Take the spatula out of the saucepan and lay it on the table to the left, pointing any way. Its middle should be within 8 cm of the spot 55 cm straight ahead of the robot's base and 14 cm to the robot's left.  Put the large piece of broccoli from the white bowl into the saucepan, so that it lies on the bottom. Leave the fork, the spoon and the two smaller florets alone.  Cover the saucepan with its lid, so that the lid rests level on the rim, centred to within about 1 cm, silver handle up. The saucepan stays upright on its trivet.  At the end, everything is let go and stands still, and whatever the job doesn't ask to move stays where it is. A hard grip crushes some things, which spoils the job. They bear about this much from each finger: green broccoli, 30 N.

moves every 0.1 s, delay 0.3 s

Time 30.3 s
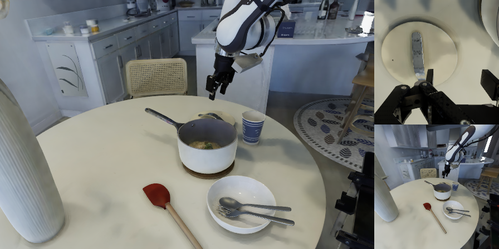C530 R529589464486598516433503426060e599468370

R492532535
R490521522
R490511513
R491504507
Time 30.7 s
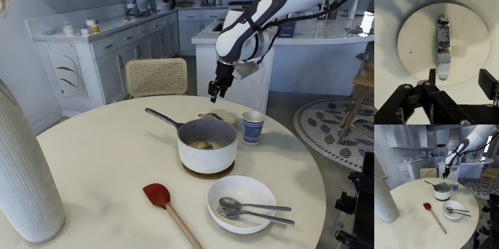C530 R531599480484597519433503426055e599483379

R492501503
R494501501
R496502500
R498503500
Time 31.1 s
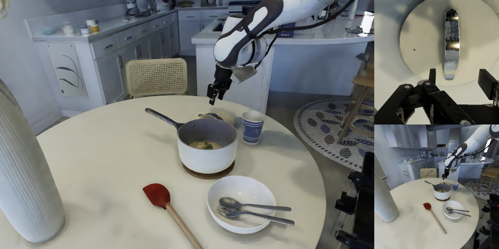C530 R530603485483597519433503426055e598490382

R499503500
R500502500
hold
hold
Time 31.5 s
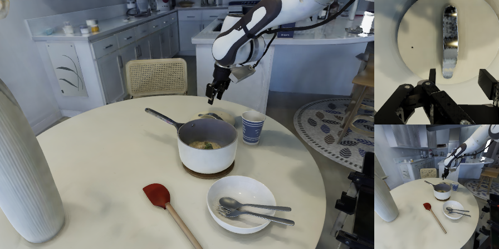C530 R529603485482597518434502425055e598492382

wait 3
R499512501
R498525504
R496540507501500499500
R494550510
R495547512
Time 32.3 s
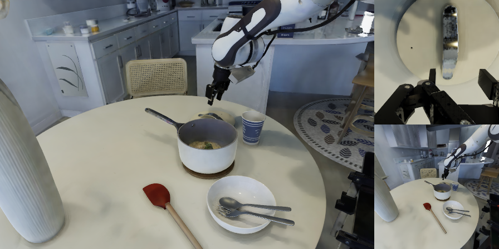C530 R529604485482597517434502425055e598494382

R495540512503500499500
R497530512503500499500
R498523511503500499500
R498514510503500499500
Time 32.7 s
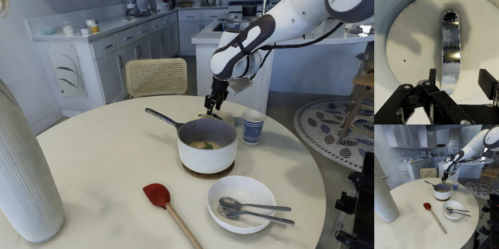C530 R528617485483597516434501425055e596503384

R499507509
R500503508
R501500507
R502500505502500498460
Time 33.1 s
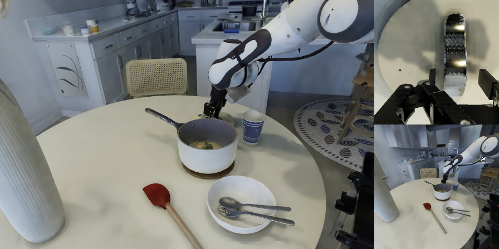C530 R527624486483597517434501425055e595511384

R503501504501500498460
R503502503501500499460
R502502502501500499460
R502501502501500499468
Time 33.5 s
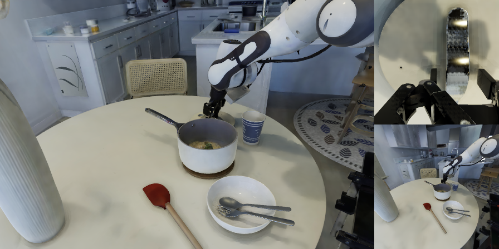C530 R527624487483597518434502425047e595513384

R501501501501500499472
R501501501501500499472
R501501501501500499472
hold
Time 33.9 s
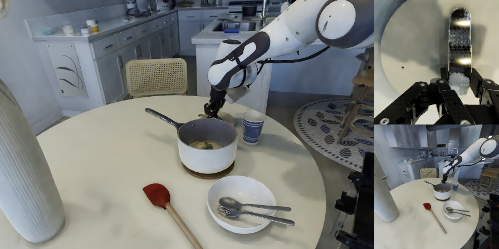C530 R527624488484597518434503425028e594513384

R502501501
R502501501
R502501500
R502501500
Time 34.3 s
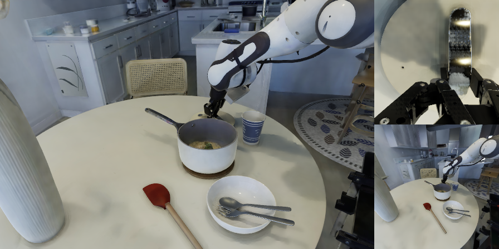C530 R527624488484597518435504424028e594514384

R502501500
R502501500
hold
R501490500
R501479500
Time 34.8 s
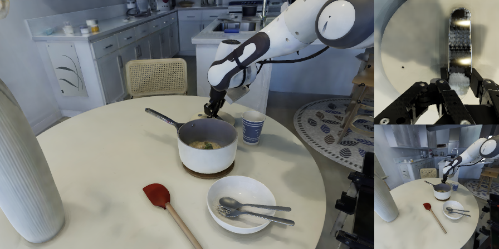C530 R527624488484597519434504425029e594514384

R501460500
R499441498
R497417496
R497400493
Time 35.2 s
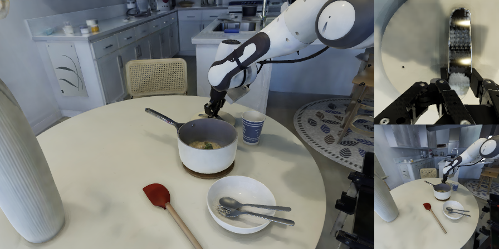C530 R528624488485597519434505425029e594512384

R499392486496500501490
R501391480496500501490
R500414455494501500490
R497439432493501499490
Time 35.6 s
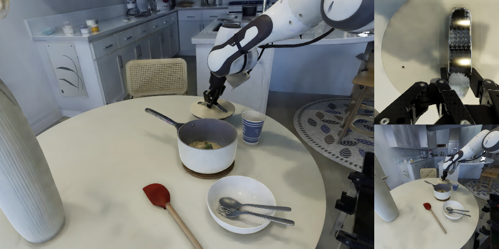C530 R527607492485596522434507425029e595503383

R493464410492502498490
R491479398493502498490
R491483395494502498490
R495483396495502498490
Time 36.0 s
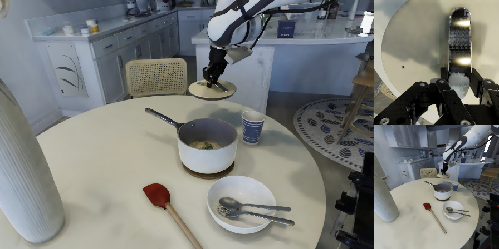C530 R526585487486597521433506426029e596484378

R499480399496502498490
R501478402497502498490
R501478404497502498490
R501478404497502498490
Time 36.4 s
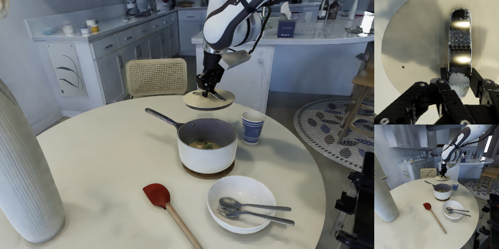C530 R520586461489598515431504428028e594470369

R501480412498502498490
R502482420498502498490
R505491442
R507500460
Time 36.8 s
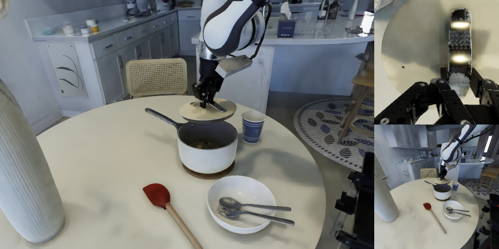C530 R517585437493599512429504429028e594460359

R508498477
R507494486
R504489490
R501487490
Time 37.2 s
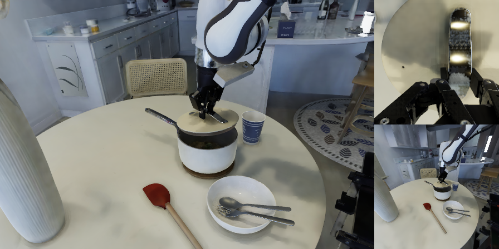C530 R516587422495599511428504431028e593455352

R499486489
R499486488
R500487488
R501489490
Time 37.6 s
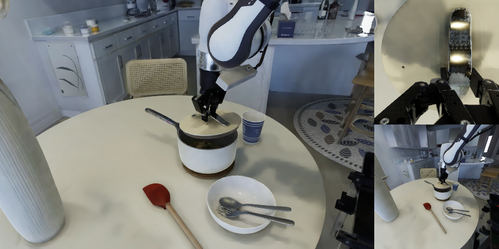C530 R518589422496599511428505431028e593455352

R501492493
R501497496
hold
R500502500
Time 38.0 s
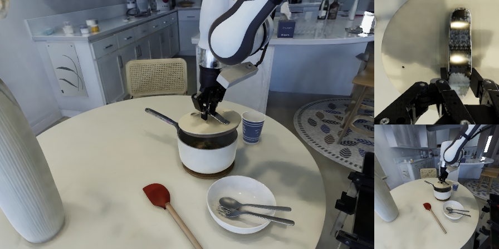C530 R518586419494599512429504430028e594453351

R499503501
R498502502
R498502502
R498502502
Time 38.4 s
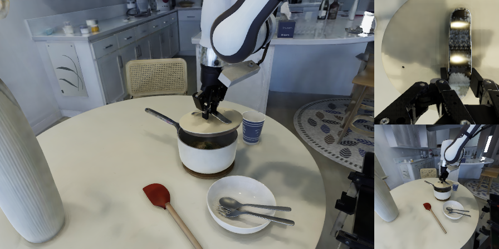C530 R518585418495599511429504430028e595452350

R498502502
R498502502
R498502502
R497502501
R497502501
R497501502
R498501502
R498500503
R498500502
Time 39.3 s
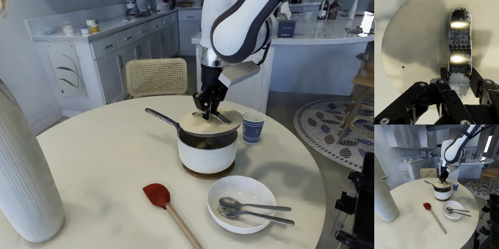C530 R518585418494599511428504431028e595452350

hold
hold
hold
hold
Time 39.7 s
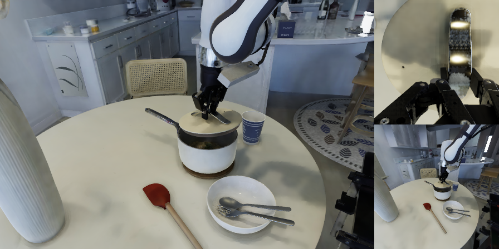C530 R518585419494599511428504431028e595453350

hold
R500506500
R499511500
R499516501
R498519502
R498518502
R498515503
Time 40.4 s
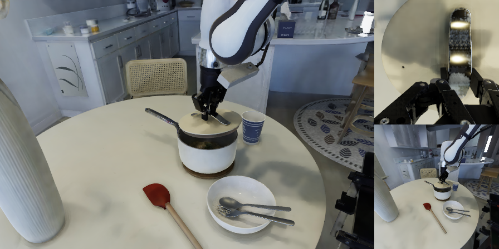C530 R518587419494599511428503431028e594453351

R497510504
R496507506
R495503507
R495501508
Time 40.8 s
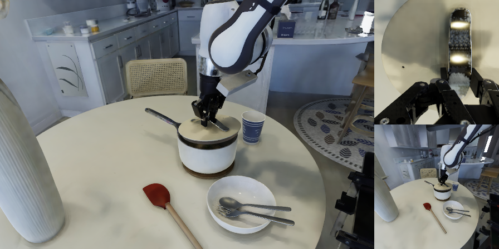C530 R517592419494599510428503431028e593456353

R497501506
R499501504
R501503502502499501490
R502504501503499502490
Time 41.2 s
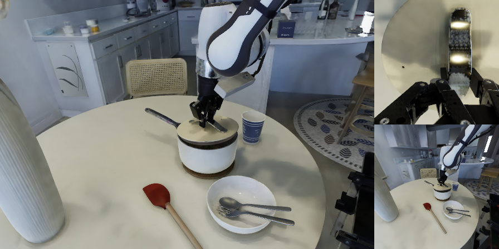C530 R516593420494599510428503431028e592457354

R502505501504499503490
R503506500505499504490
R504506499506499504490
R504506499506499504490
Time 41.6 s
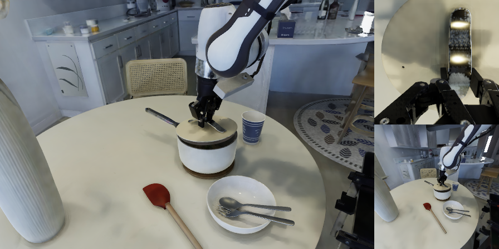C530 R515594421492599511428502431028e591458354

R504506499507499504490
R504505499507499503490
R504503499506500502490
R504501499504500501490
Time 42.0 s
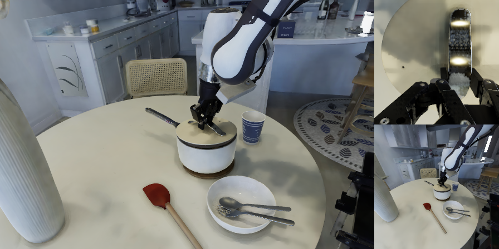C530 R515596421488598514428501431028e591458354

R503501499503501500490
R503500499
R503500499
R503500499
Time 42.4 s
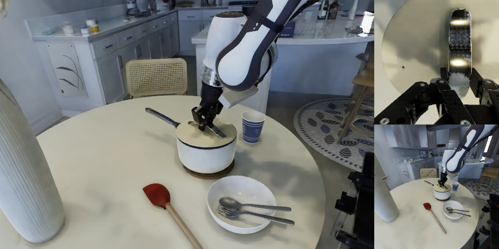C530 R515597421485597517429502430029e590458354

R503499499
R503499499
R503499499
R502499498
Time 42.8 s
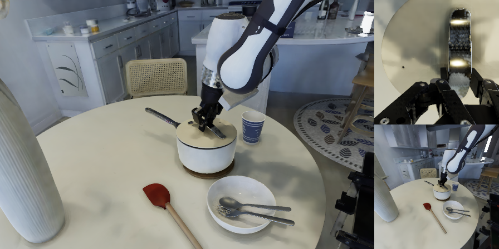C530 R515597421485597519428503430029e590458353

R502499498
R502498498
R502498498
R502498498500500500524
R502498498500500500524
R501498499500500500524
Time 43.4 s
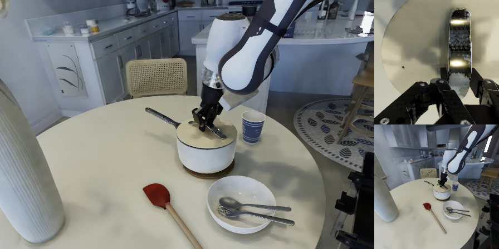C530 R516597421486597520428504431029e590458353

R502500498500500500516
R502503498499500499508
R502505498
R501505499
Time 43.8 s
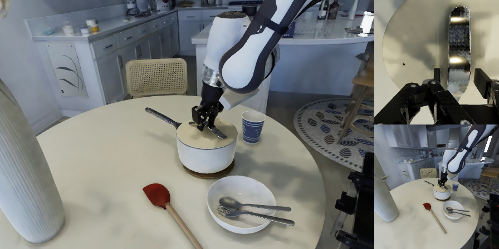C530 R516596421485597520428504431048e590458353

R500504500
R500503500
R499503501
R499503501
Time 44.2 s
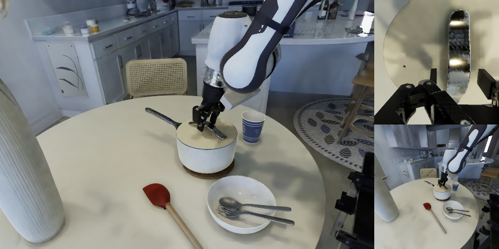C530 R516596420485597520428504431052e591457353

R499503501
R498502501
R498502502
R498501502
R497501502
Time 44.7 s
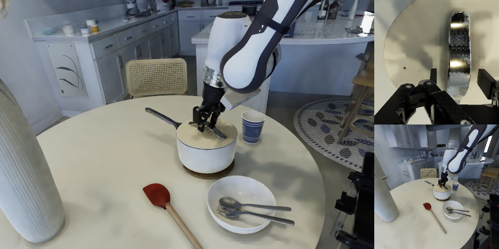C530 R517596420486597520428504431052e591457352

R497489502
R498478502
R500460499500499501511
R504445496500499501511
R509437492500499501521
R514435489499499500513
R517446486499499500518
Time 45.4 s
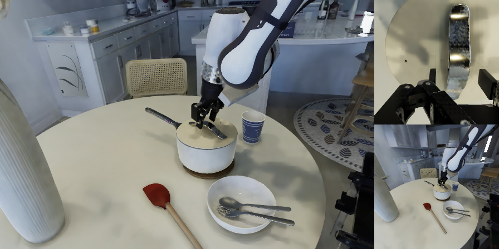C530 R515592421486597520428504431059e592456351

R517457484499499500510
R515474485499498500506
R513487486
R511495488
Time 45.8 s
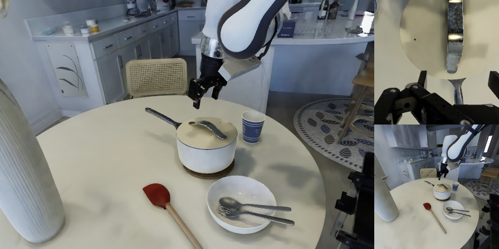C530 R516575422486597521427505432079e598448346

R509498490
R508497491
R507496492
R506495493
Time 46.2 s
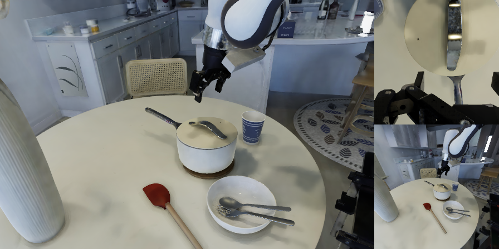C530 R517571420487597521427505432083e601446343

R505495495
R503497497
hold
hold
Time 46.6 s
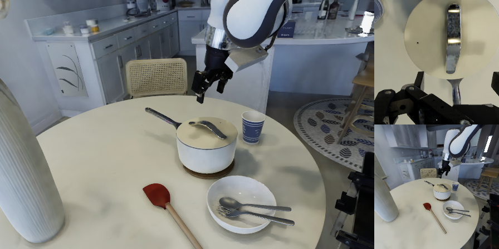C530 R519571419486597520428504430083e602445343

R498502501
R498502502
R497501502
R497501502
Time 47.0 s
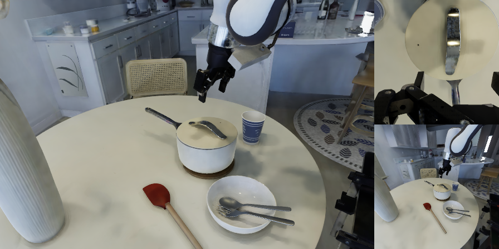C530 R520570418486597520429504430083e603444342

R498502502
R498502502
R498502502
R499502501
R499502501
R499502501
R499502501
R499501501
hold
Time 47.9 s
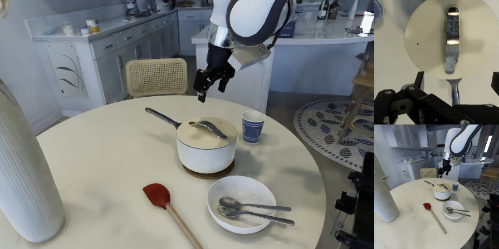C530 R519570418486597520429504430083e603444342

R499499502
R499499502
R499499502
R499499501
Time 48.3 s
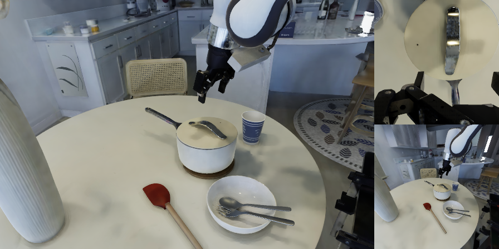C530 R519571418486597520429504430083e603444342

hold
hold
hold
hold
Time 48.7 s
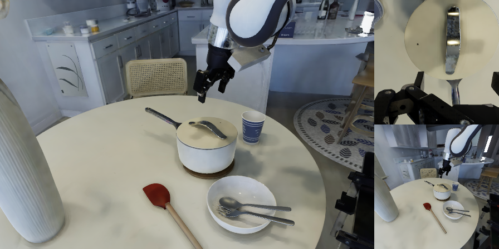C530 R519571418486597520429504430083e603444342

done
